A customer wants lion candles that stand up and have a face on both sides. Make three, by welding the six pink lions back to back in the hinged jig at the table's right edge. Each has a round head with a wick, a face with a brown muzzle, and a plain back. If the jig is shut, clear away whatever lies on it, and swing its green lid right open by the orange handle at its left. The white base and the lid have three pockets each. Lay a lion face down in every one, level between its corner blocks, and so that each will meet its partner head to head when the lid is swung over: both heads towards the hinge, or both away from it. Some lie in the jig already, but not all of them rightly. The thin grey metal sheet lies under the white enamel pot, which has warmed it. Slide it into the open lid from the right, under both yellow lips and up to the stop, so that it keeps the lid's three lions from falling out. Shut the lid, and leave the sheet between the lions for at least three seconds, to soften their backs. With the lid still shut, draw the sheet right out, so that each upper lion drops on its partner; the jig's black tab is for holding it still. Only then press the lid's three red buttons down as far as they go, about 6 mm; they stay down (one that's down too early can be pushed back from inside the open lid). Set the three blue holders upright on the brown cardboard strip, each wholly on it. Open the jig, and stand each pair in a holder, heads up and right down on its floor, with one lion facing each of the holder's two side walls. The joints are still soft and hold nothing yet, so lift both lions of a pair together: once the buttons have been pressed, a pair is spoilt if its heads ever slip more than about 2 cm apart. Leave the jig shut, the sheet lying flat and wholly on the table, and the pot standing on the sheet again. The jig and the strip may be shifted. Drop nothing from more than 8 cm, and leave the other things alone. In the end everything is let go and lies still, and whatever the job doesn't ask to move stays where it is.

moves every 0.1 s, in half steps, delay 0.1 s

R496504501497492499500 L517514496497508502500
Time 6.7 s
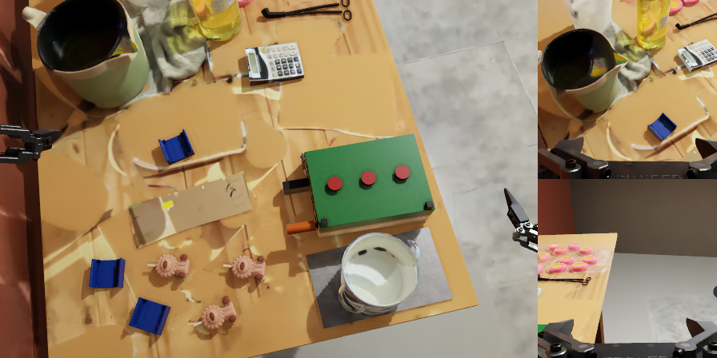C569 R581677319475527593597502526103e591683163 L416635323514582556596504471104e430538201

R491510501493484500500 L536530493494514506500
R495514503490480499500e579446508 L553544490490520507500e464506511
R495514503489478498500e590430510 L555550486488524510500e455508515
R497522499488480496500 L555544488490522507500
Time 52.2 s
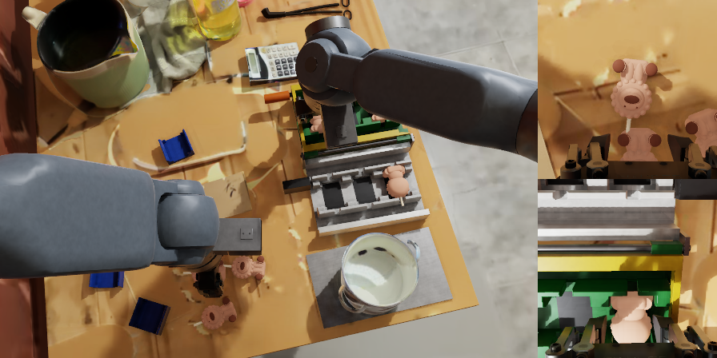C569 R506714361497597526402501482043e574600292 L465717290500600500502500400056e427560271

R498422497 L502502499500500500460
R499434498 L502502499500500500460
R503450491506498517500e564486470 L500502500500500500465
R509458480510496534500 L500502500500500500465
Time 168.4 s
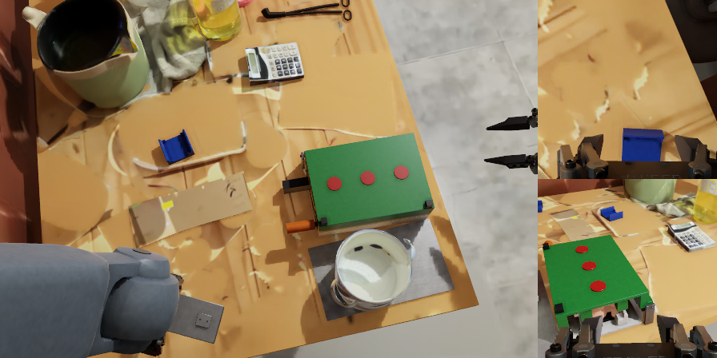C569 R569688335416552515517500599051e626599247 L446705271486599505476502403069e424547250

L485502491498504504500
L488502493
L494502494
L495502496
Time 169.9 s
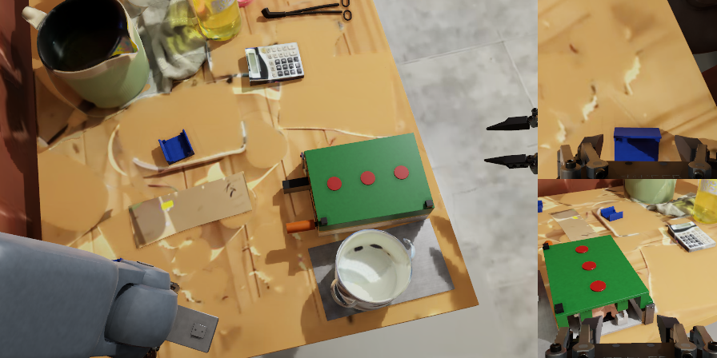C569 R569688335416552515517500599051e626599247 L442715270484599506473501404069e426553262

L494518502
L495506503
L498500504500502500460
L498500504500502500460
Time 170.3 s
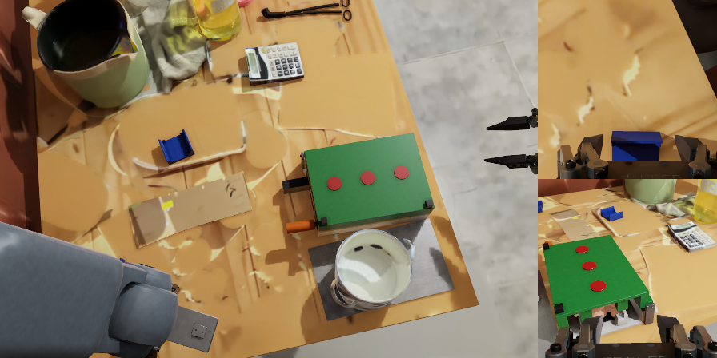C569 R569688335416552515517500599051e626599247 L441718270484599505472501404059e426556266

L498500504501500502460
L498500504501500502460
L499500503500500500460
L499502503500500500460
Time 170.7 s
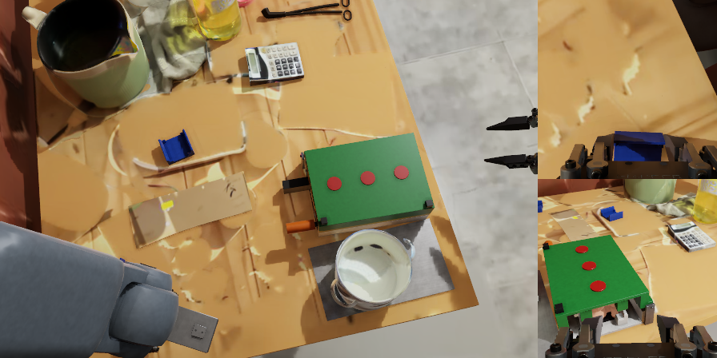C569 R569688335416552515517500599051e626599247 L441718270484599505472500404048e426556265

hold
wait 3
L499478503
L499454503
L499448527502492499490
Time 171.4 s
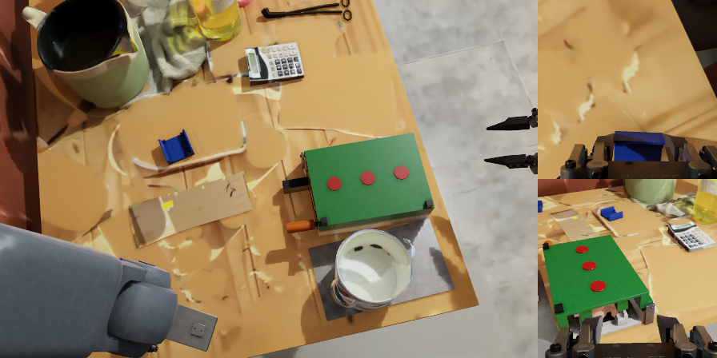C569 R569688335416552515517500599051e626599247 L441713270483598505472500404048e426554262

L498454549502486499490e481474448
L497474573504482499490
L497492580503480501490
L495502577500478500490
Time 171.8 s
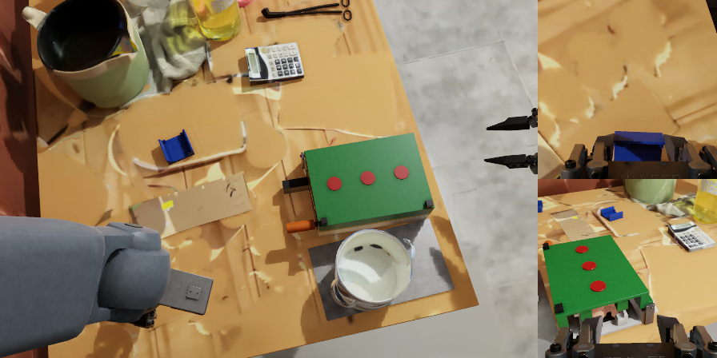C569 R569688335416552515517500599051e626599247 L440708281483598503483500401048e424550256

L495502580502480499490
L494502578502480499490
L492502576501478502490
L491502575501480502490
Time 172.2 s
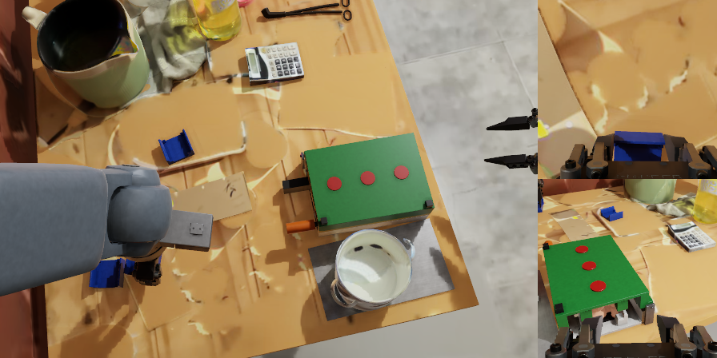C569 R569688335416552515517500599051e626599247 L439709296483598500499500400048e425554262

L495502565502484499490
L495502555502486499490
L494502542500488500490
L495500532500490500490
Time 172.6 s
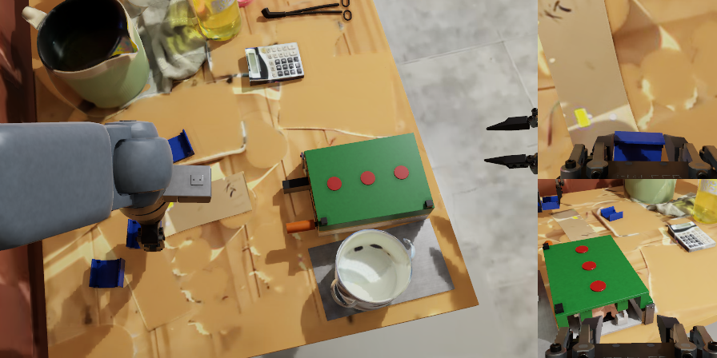C569 R569688335416552515517500599051e626599247 L438709307483599499508501400048e426557267

L497500525501492502490
L497500521501494502490
L499502517500496500490
L500500514500496500490
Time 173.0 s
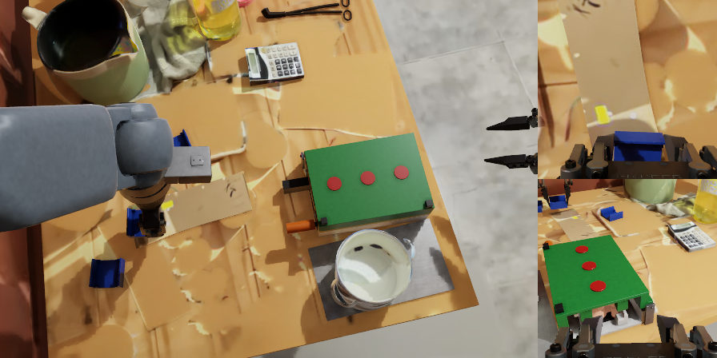C569 R569688335416552515517500599051e626599247 L438709312483598499512501401048e426559269

L499500513500496500490
L499500513500496500490
L500500512500494500490
L499500510
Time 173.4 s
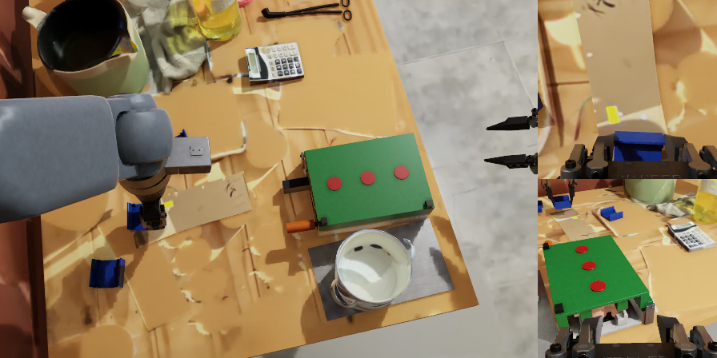C569 R569688335416552515517500599051e626599247 L438709315483598499516502401048e426560270

L501500504
hold
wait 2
L503518498
L506538498
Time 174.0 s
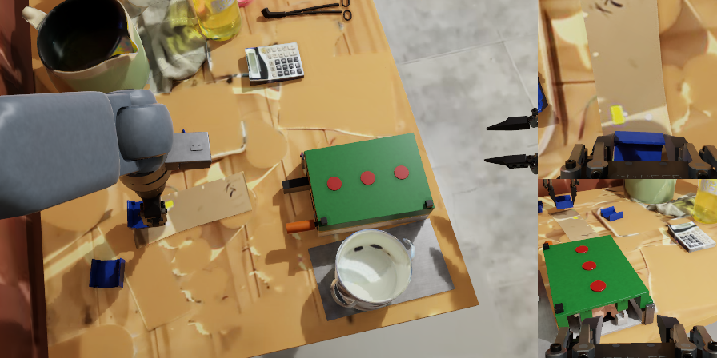C569 R569688335416552515517500599051e626599247 L438710315483598499516502401048e427561272

L503540498
L502530499
L501514502
L501504502
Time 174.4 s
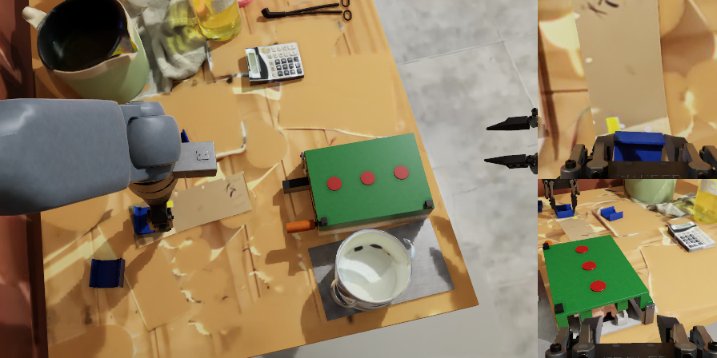C569 R569688335416552515517500599051e626599247 L438717315483598498516501401048e427564275

L501500504499500498514
L501500502499500498514
L500500500500500500512
hold
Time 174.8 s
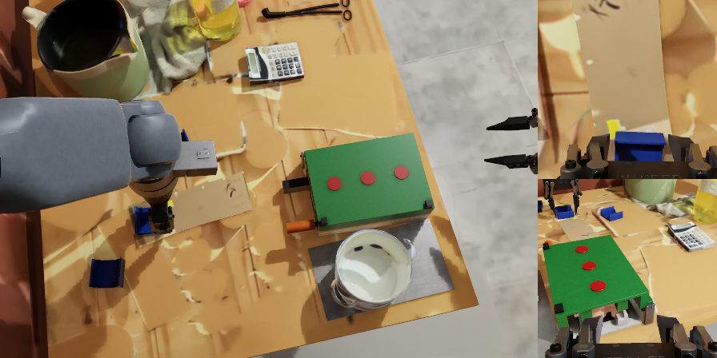C569 R569688335416552515517500599051e626599247 L439717315483599498516501401060e427565276

hold
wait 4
L500480500
L500460500
L491444489
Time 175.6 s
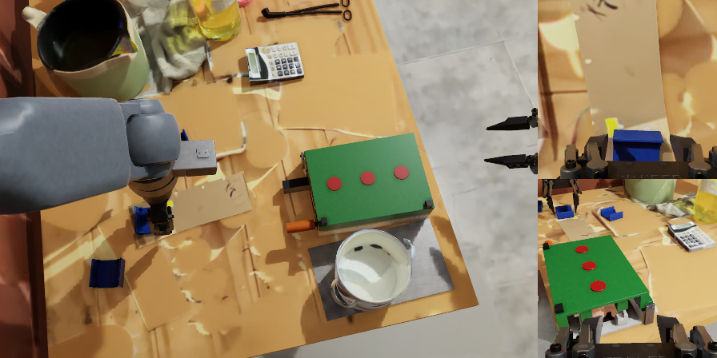C569 R569688335416552515517500599051e626599247 L439713315483599498516500401060e426562273

L481440474500504500500
L469464453500508500505
L465490442500508500505e484472458
L466502436497506499500e485480467
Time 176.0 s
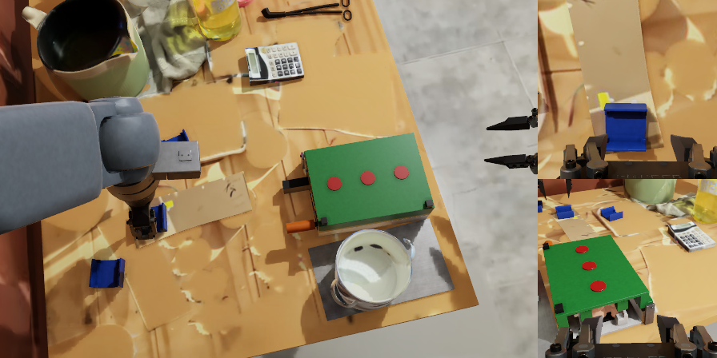C569 R569688335416552515517500599051e626599247 L433706307483599499512501401064e424555264

L468500444498508501500
L473500451500506500500
L478500455499506498500
L482500464
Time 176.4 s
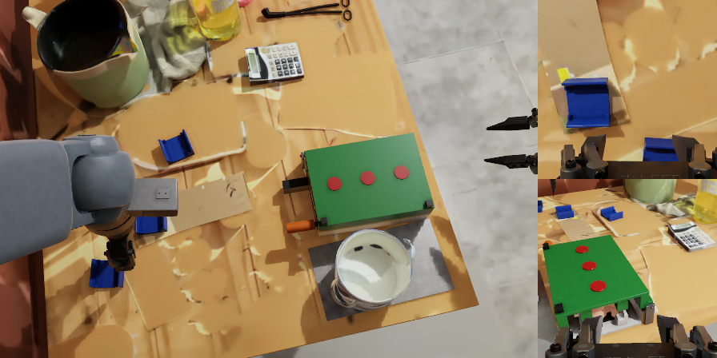C569 R569688335416552515517500599051e626599247 L427706297483598499508500400064e421552258

L485500474
L490500480500504500505
L492500484500504500505
L493500485
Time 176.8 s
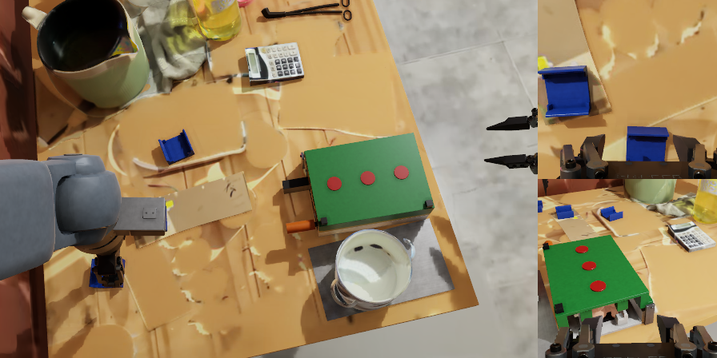C569 R569688335416552515517500599051e626599247 L425706293483598499506500400068e419551255

L492500488
L493498490
L493498490502502499500
L493500490
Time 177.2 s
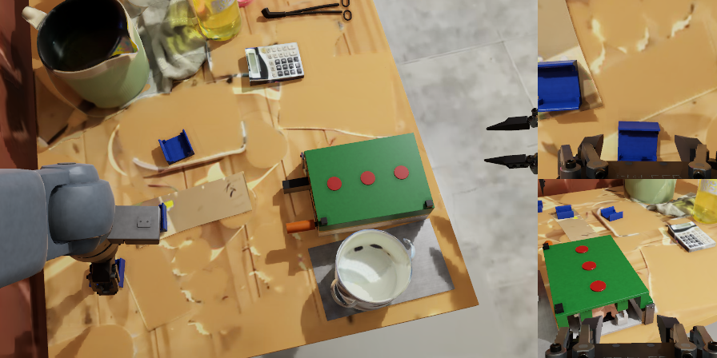C569 R569688335416552515517500599051e626599247 L423706291483598500505501400069e418551254

L497500492
hold
hold
hold
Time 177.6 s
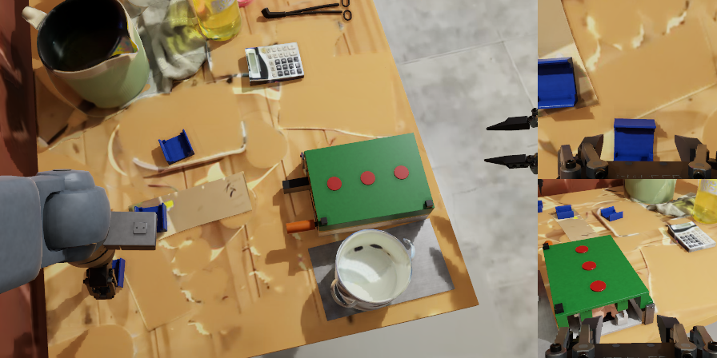C569 R569688335416552515517500599051e626599247 L423706290483599500505501400069e417551253

hold
L497518502500502500500
L492536503
L493544500498502501500
L492544503
L492538503
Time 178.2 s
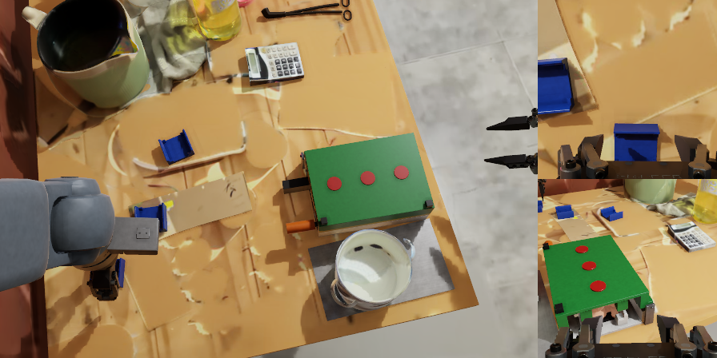C569 R569688335416552515517500599051e626599247 L422713290483598500503501400069e416555259

L493532500
L494518502
L496506501
L498502504500500500460
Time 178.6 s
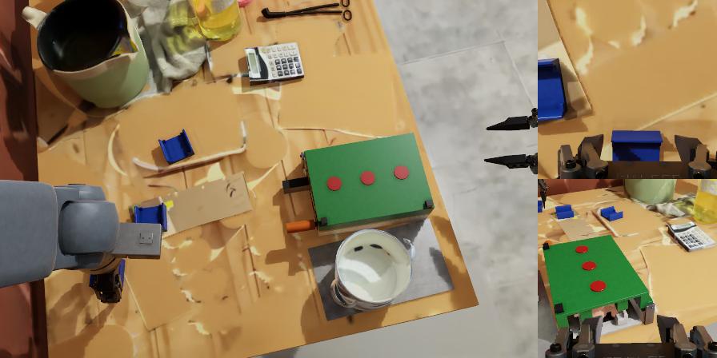C569 R569688335416552515517500599051e626599247 L421717290483599500503500400069e415558263

L499502503500500500460
L498500501500500500460
L498500501500500500460
L498500501500500500460
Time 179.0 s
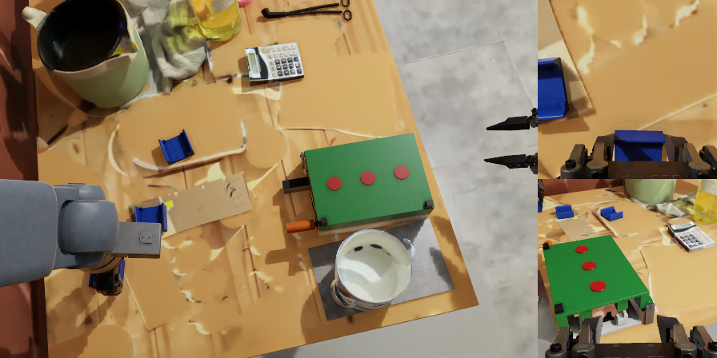C569 R569688335416552515517500599051e626599247 L421717290483598500503501400048e415558263

L498500501500500500460
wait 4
L500478500
L500456500
L519448519500498500490
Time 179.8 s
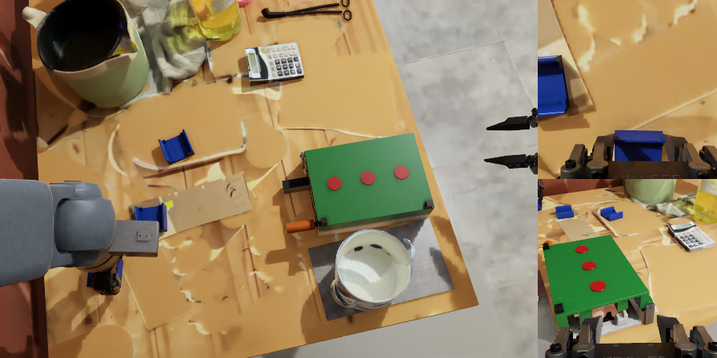C569 R569688335416552515517500599051e626599247 L421713290483599500503500400048e416556261

L538454533
L548474552503496501490
L550494556503494501490
L552504550500494500490
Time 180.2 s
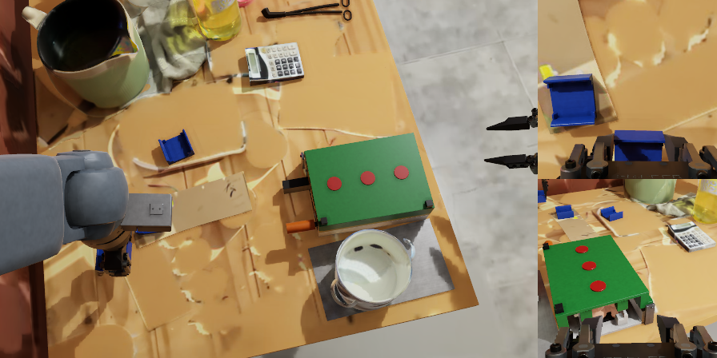C569 R569688335416552515517500599051e626599247 L428708297483599499506500400048e420553259

L553504549501494502490
L554504553501494502490
L554504551
L550504551500496500490
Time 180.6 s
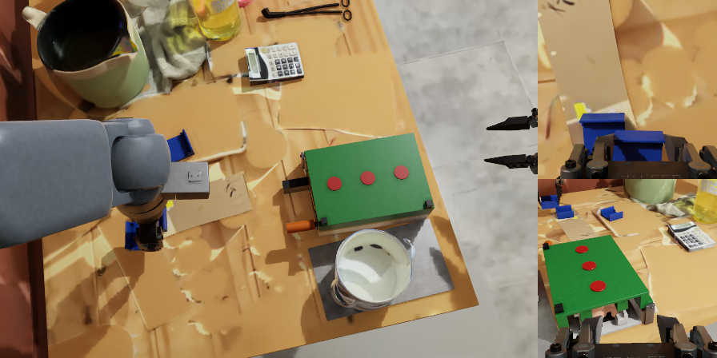C569 R569688335416552515517500599051e626599247 L440709308483598498511500401048e428557267

L544504543500494500490
L538502537
L533502529500498500490
L524502522
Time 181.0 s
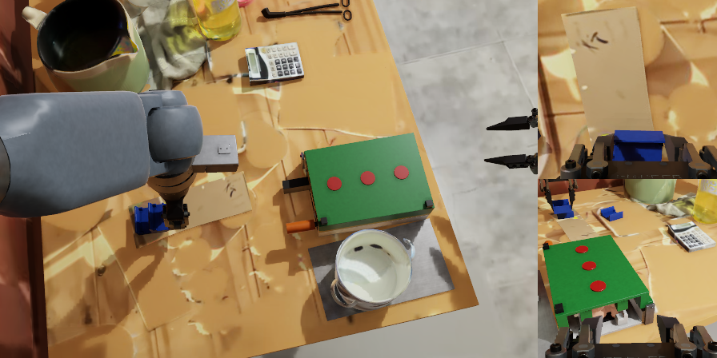C569 R569688335416552515517500599051e626599247 L447709314483598498513500401048e432560272

L518502517500496500490
L518502512
L517502511
L513502508
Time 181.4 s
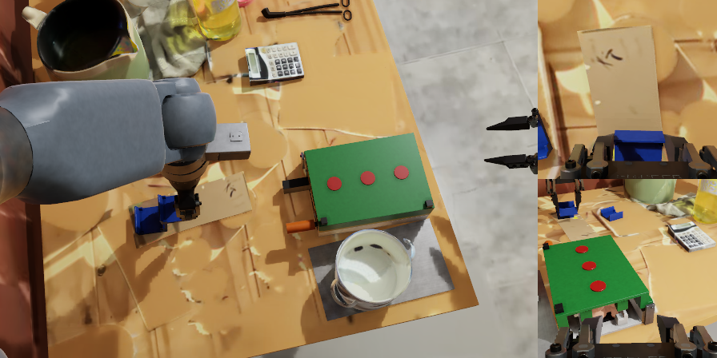C569 R569688335416552515517500599051e626599247 L451709318483599498515500401048e435562274

L512502507
L512502507
L512502507500498500490
L510500505
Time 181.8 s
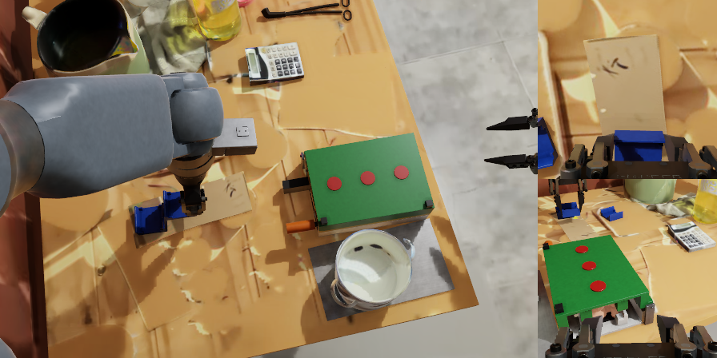C569 R569688335416552515517500599051e626599247 L453709320483599498516500401048e436562275

L507500503
L504502499
L503502498
hold
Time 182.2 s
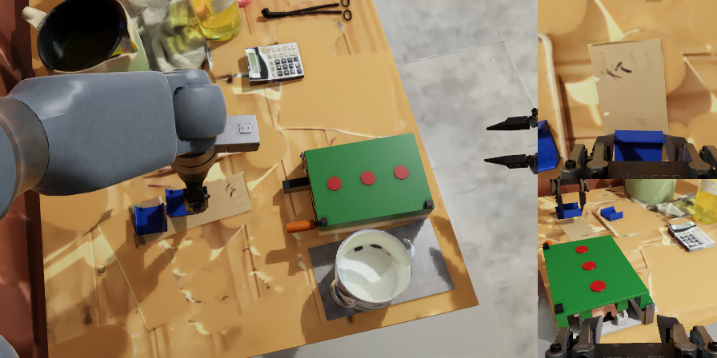C569 R569688335416552515517500599051e626599247 L454709321483599498516500401048e437563276

hold
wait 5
L500520500
L502538499
L501540497
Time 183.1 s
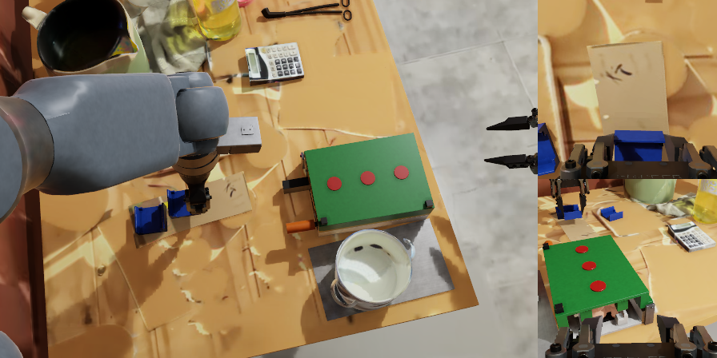C569 R569688335416552515517500599051e626599247 L454713320483598498516500401048e437565277

L502530499
L501516502
L501506502
L501502502500500500514
